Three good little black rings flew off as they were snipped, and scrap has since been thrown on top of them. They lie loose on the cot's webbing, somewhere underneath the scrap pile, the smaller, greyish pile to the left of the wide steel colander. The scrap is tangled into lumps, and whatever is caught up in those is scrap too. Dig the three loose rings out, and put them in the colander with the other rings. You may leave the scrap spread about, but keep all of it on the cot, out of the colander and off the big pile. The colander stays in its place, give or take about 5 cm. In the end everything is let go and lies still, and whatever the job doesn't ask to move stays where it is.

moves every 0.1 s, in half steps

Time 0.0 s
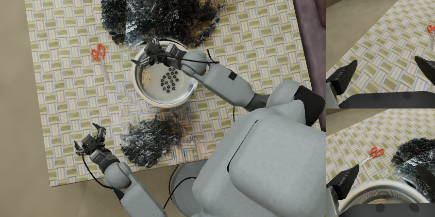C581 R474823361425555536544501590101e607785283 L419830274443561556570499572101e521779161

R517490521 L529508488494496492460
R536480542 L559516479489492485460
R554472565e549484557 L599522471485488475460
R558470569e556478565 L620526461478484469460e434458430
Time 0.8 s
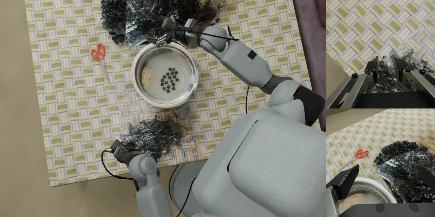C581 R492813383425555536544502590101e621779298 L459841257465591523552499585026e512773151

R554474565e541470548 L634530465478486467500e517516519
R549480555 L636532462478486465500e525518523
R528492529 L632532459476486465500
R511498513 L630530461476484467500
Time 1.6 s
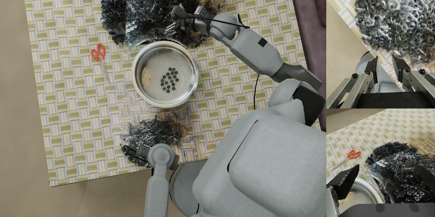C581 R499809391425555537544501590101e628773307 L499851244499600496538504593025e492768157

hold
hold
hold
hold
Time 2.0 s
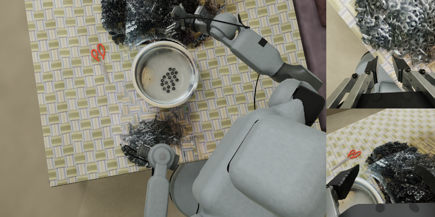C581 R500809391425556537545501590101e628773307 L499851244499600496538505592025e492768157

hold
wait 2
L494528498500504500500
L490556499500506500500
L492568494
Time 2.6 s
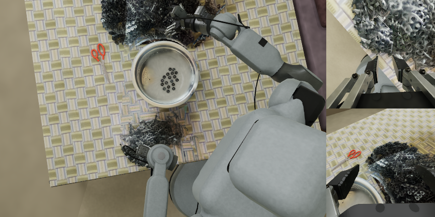C581 R500809391425556536544501590101e628773307 L497858244498600496540504592025e491768157

L498562496e491502511
L494538496e482494509
L480518493
L472506494
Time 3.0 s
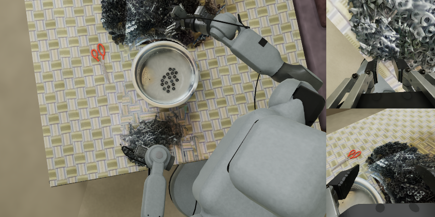C581 R500809391425556536544501590101e628773307 L495865243498600495540505591025e489767158

L472502494
L468498496
L468498496e474482497
L484480501e474482497
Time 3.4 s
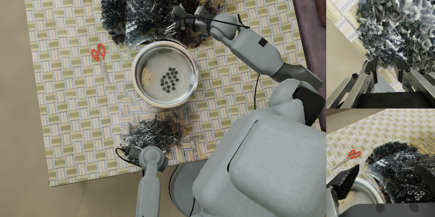C581 R500809391425556536544501590101e628773307 L490864242498600495540505592025e486765157

L498460502
L514454527502504500540
L515460547502506500540
L516470577502508500540e478518565
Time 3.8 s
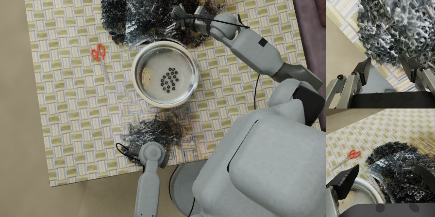C581 R500809391425556536544501590101e628773307 L491857247498600495542506591060e483766161

L517480591502510498521e473520586
L510498574502508500509
L505512548500506500500
L505512520e487500527
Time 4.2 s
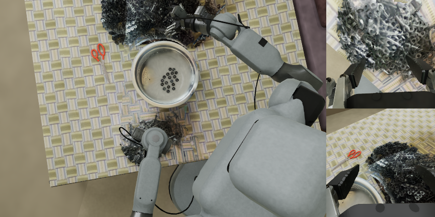C581 R500809391425556536544501590101e628773307 L493857259498600495546505589074e481769173

L502504508e487494513
hold
hold
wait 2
L502518502
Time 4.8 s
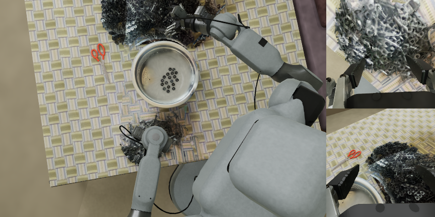C581 R500809391425556536544501590101e628773307 L493857260498600495547505588074e479768174

L502538502
L504544500
L506540500e491498515
L504526500e483492515
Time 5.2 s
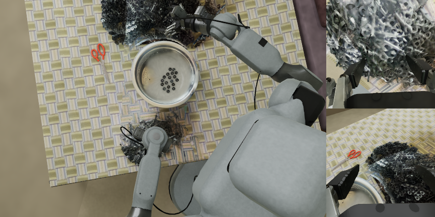C581 R500809391425556536544501590101e628773307 L493865260498600495546505589074e479768176

L498512500
L500506500500500502476
L500504500500500502476
L502502502500500500483e488494509
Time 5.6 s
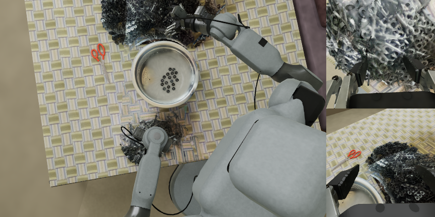C581 R500809391425556536544501590101e628773307 L493866260497600495546505589062e478768177

L504502502500500500489e488494509
L502502500500500500490
L502502498500500500490
hold
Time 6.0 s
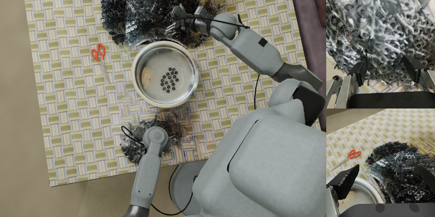C581 R500809391425556536544501590101e628773307 L493866260497600495546505589062e476767177

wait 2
L500472500
L498444500
L455440527502514500490
L415452549502526500490e438454533
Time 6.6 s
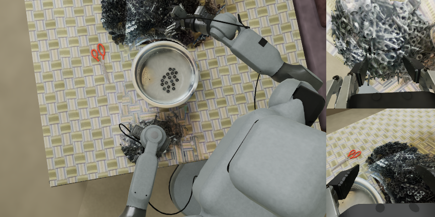C581 R500809391425556536544501590101e628773307 L490858262499600495553505585062e473764178

L379476561502528502490e429446548
L369498559502532504490
L371508555500532504490
L373508555500532504490
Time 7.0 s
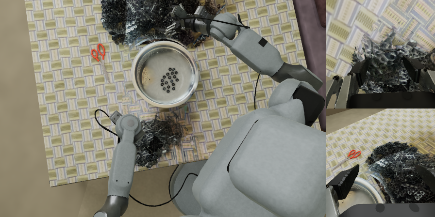C581 R500809391425556536544501590101e628773307 L467858273498600497571504570062e461754189

L381520555500530502490e421396597
L383532549500530504490e419364627
L407544521496520508490
L438552499495506510490
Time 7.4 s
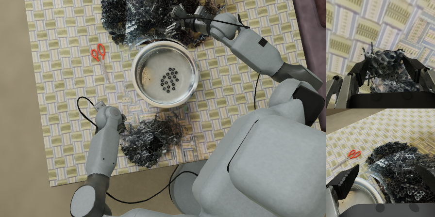C581 R500809391425556536544501590101e628773307 L449865281497600498582504558062e451737206

L486540497
L500520500e496480530
L496504504502500500519e488466533
L492500502500504502520
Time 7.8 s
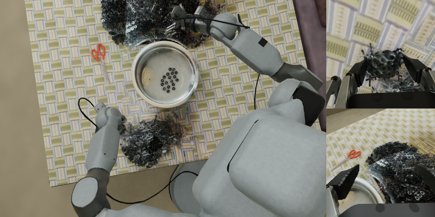C581 R500809391425556536544501590101e628773307 L449870281497600497581504558070e451736211

L494500502498502502515
L498498506500500500505
L500496506
L498496504
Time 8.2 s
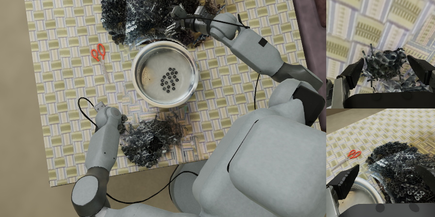C581 R500809391425556536544501590101e628773307 L449870281497600497582505558080e450735211

L498498504
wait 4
L502466500
L502432500
L526416491502518500491
L553416475502534500491e469416476
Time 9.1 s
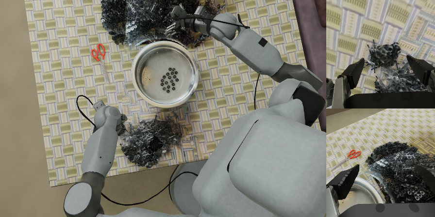C581 R500809391425556536544501590101e628773307 L451857280496600498585505552075e447728207

L593452449500552498493e475424483
L611482434500566498500
L628502421498570494500
L628502423498568494500
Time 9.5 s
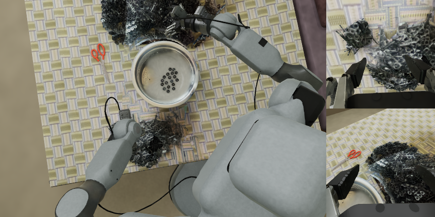C581 R500809391425556536544501590101e628773307 L471853269496600500600504509071e444718205

L595516443498550496500e500478528
L566534456498532496500e503484546
L523524479498516500500
L507510486
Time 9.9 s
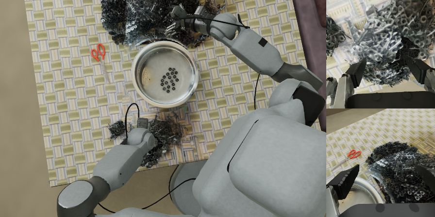C581 R500809391425556536544501590101e628773307 L482857262498600500599502489071e444716210

hold
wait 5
L498520500
L498538500502502500500
L500546496e510508539
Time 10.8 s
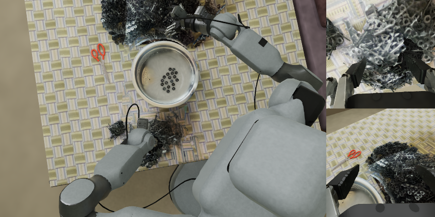C581 R500809391425556536544501590101e628773307 L482861262499600501599502489071e445718212

L500542494e511502549
L494526496
L494514496
L500508500498500500470e505492526
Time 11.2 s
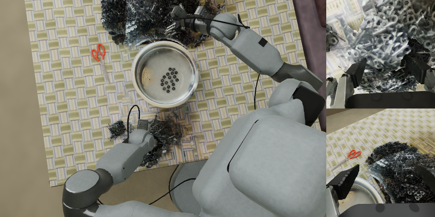C581 R500809391425556536544501590101e628773307 L482866262498600500599502488068e446718218

L502506500498500500470e506488530
L496502500500502500478
L496502498500500500489
L496500498500500502489
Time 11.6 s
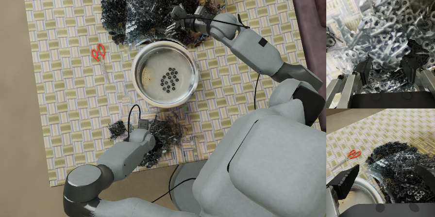C581 R500809391425556536544501590101e628773307 L482866262498600500599502488053e447717221

L496500498500500502490
hold
hold
hold
L500476500
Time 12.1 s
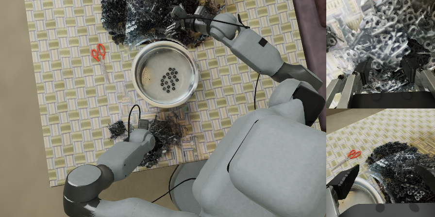C581 R500809391425556536544501590101e628773307 L482866262498600500599502488053e446716220

L498450500
L468442496500482500490
L440448493502466500490
L403476485502454502490e486460457
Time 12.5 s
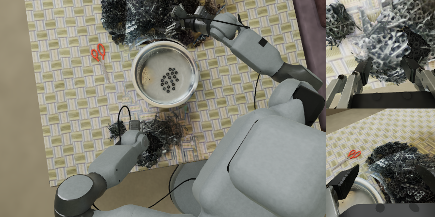C581 R500809391425556536544501590101e628773307 L474857260498600499600502504053e444709213

L389498486500446502490e490478463
L373510479498442504490
L373510479500440504490
L389524484500446504490
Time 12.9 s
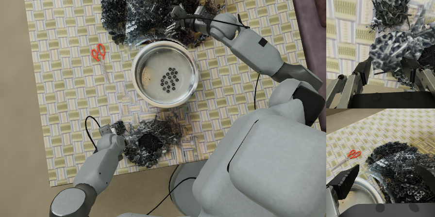C581 R500809391425556536544501590101e628773307 L451859255498600498590503543053e442708205

L403536487500452504490
L444548493500472502490
L472554498500492502490
L496538504
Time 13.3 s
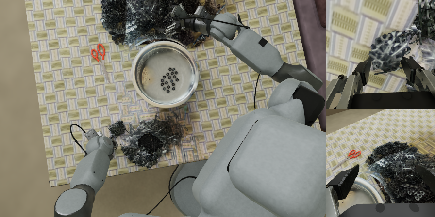C581 R500809391425556536544501590101e628773307 L441868253497600497582504557053e443715205

L500518504
L498504504502500500514
L500502504502500500514e501492518
L500502502500498500511e501492518
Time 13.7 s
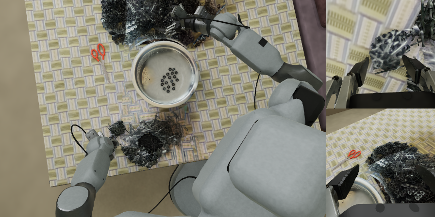C581 R500809391425556536544501590101e628773307 L441869254497600498582504558064e443716206

hold
hold
hold
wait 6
L500468502
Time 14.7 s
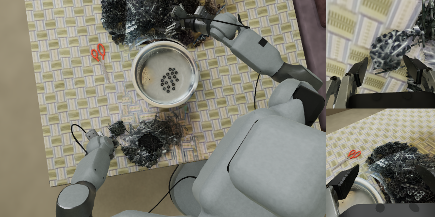C581 R500809391425556536544501590101e628773307 L441868254497600497582504558065e443714207

L500436502
L526416499502488500511
L556412493502474498511
L601446486502456498509
